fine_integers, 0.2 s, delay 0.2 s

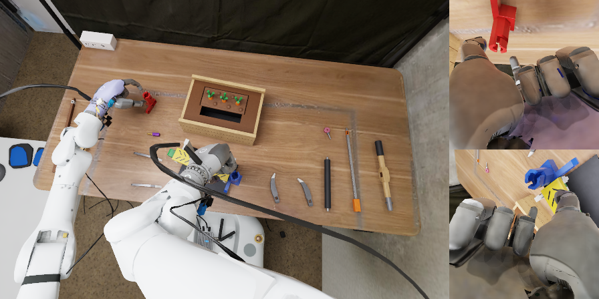R 454 -27 236, -14 -49 -86, -95 31 -2, 37, tips -65 -137 231, -61 -183 232, -30 -142 132, -10 -145 128, 10 -152 121. L 740 310 83, 21 -45 -87, 91 41 1, 46, tips -59 146 217, -59 204 218, -24 158 120, -4 160 116, 15 166 107. Camera 337 -46 882, 26 2 -96, 8 -100 0
45370,-2724,23576,15746,-21775,4550,3725,-6504,-13650,23131,-6124,-18335,23171,-3013,-14194,13202,-952,-14473,12835,969,-15185,12077,74046,30958,8262,14479,22460,-3797,4565,-5947,14566,21672,-5926,20363,21836,-2444,15757,11973,-362,15955,11606,1536,16563,10746

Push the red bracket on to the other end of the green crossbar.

45377,-2735,23584,15747,-21780,4548,3968,-6493,-13675,23126,-6120,-18326,23170,-3014,-14195,13202,-948,-14466,12844,966,-15190,12072,74392,30907,7554,14421,22479,-3795,4419,-5949,14562,21673,-5929,20371,21837,-2444,15757,11973,-363,15958,11602,1535,16565,10744
